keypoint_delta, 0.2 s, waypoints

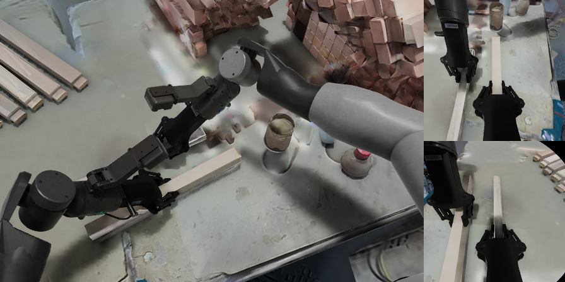R -118 746 391, -68 64 -35, -46 -1 89, 24. L -84 727 294, 62 69 36, 50 0 -87, 24. Camera 766, 0 87 49, 100 0 0

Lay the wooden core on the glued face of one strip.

R500500500489500521511500479 L502498499488500520513500478
